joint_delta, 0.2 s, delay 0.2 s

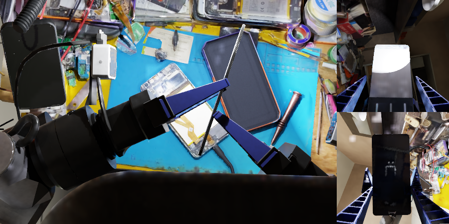R joints 10 -54 43 -114 -17 -34 -7, 268 -64 280, 67 73 9, 20 -6 -98, 76. L joints 2 20 -26 -102 125 40 121, 306 -60 287, 45 -88 14, -19 6 98, 97. Camera 131 -1 952, 21 0 -98, 2 -100 0

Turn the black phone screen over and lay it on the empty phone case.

R500500500500500500500486 L500501499500501499501465
